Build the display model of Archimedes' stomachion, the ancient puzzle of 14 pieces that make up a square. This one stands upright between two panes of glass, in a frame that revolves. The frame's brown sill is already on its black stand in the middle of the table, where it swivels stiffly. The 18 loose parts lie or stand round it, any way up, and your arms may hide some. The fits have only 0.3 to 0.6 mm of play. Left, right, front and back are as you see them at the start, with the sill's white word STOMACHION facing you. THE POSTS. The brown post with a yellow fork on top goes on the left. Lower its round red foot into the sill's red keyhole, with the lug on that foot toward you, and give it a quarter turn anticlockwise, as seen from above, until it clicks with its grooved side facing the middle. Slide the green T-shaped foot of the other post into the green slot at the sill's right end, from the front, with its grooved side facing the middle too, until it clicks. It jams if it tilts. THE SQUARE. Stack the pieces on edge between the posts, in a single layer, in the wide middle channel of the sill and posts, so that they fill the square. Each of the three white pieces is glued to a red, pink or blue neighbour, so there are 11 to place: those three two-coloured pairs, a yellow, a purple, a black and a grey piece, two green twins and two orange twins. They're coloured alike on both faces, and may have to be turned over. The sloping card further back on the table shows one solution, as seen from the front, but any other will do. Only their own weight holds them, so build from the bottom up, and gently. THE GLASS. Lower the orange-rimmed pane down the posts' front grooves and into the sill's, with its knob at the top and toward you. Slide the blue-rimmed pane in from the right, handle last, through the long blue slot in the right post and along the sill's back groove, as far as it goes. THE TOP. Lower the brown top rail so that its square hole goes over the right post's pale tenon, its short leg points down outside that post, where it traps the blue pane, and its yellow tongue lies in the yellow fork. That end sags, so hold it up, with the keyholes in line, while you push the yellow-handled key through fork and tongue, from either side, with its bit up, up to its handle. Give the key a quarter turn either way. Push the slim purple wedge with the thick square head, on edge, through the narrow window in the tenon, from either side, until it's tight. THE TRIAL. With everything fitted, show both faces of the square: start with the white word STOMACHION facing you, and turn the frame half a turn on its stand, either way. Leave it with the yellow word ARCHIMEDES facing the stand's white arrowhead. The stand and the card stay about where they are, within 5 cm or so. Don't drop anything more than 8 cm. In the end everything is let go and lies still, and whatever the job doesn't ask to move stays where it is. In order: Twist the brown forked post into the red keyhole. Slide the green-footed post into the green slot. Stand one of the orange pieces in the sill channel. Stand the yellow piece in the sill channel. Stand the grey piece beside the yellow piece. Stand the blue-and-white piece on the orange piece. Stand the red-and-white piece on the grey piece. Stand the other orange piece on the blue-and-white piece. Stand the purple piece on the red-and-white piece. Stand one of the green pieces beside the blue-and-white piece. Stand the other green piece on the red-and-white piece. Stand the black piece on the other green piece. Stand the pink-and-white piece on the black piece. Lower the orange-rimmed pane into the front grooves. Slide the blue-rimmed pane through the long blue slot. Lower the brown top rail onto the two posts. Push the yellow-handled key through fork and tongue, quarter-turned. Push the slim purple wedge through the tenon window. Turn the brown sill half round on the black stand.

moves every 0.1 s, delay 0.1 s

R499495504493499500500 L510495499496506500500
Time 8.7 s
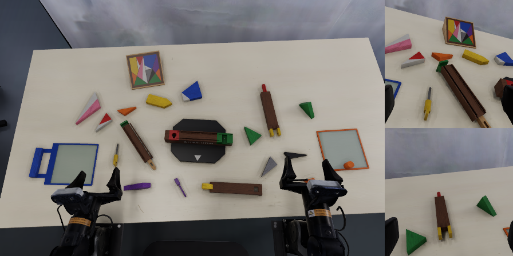C568 R577680299505523597599509493100 L433686293505532595597475503100

R498491508487498500500 L521490498492511500500
R497486519479496499500 L534483498487518500500
R496484528475495498500 L543477498484523500500
R496491542470494497491 L551475498483527500500
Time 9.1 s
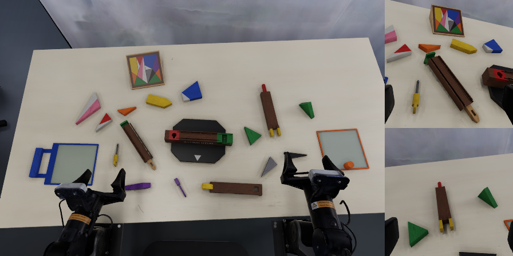C568 R576678302503539592599509493100 L440684293517542589597476493100

R496499552468493497491 L556475498482529500500
R496513558467493496480 L554479498483527500500
R496523561468492497484 L551481498485525499500
R496536558470492497476 L542486498488521499500
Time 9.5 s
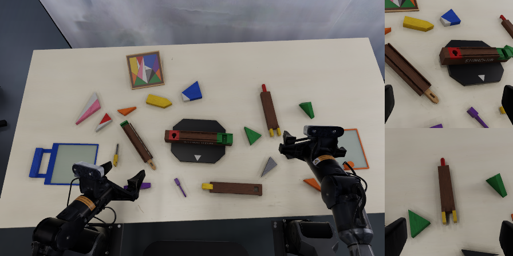C568 R574678319499569573600505497081 L456676293542557570591472469100

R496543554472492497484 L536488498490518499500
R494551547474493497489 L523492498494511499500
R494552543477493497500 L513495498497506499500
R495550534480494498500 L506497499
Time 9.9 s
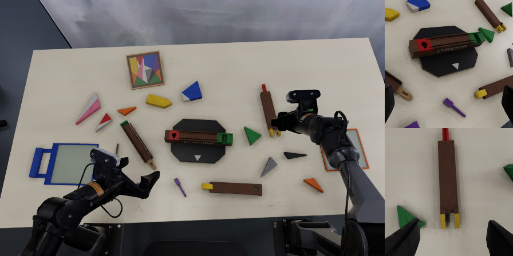C568 R573693336497589546600502503059 L466673293553563557584468457100

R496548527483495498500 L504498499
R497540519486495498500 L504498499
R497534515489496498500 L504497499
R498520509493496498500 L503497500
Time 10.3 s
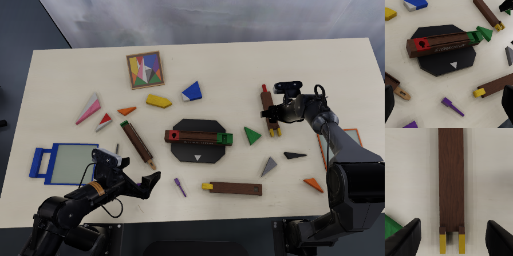C568 R571708345497596528600501507058 L466673292554563556584468456100

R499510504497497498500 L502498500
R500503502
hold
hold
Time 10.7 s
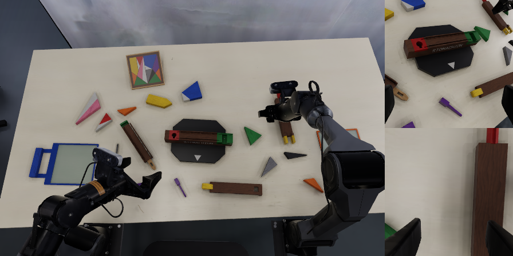C568 R571712346497597525600501508058 L467673292555563555583467455100

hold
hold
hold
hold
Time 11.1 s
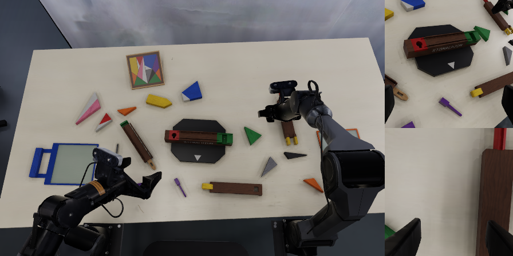C568 R571712346498597525600500509058 L467673292555563555583467455100

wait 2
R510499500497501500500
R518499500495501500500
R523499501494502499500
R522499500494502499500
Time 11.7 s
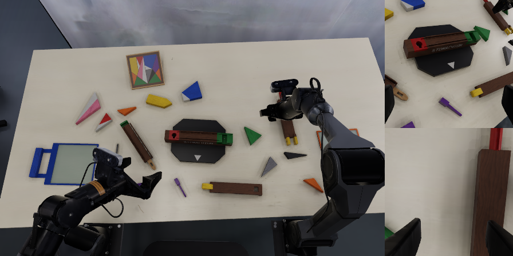C568 R573712347498598522599499510058 L467673292555563555583467455100

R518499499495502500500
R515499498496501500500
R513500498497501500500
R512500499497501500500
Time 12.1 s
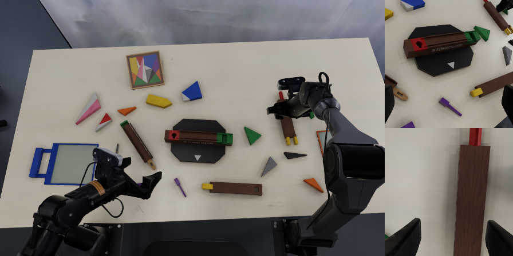C568 R579712347499599516600499509058 L467673292555563555583467455100

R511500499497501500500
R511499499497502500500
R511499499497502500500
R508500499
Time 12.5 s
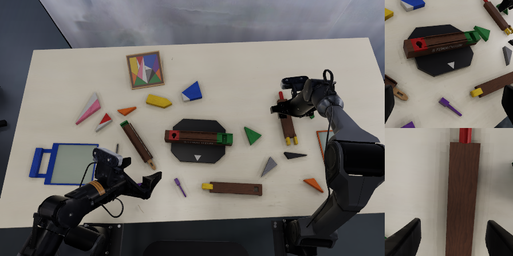C568 R582711347500599513600499509058 L467673292555563555583467455100

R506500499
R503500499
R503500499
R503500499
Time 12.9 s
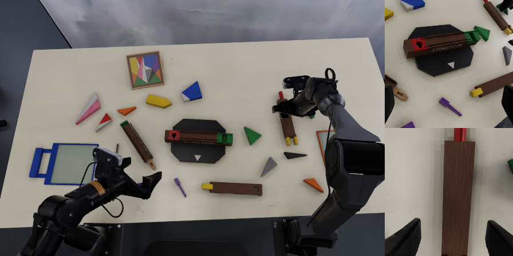C568 R583711347500599512600499508058 L467673292555563555583467455100

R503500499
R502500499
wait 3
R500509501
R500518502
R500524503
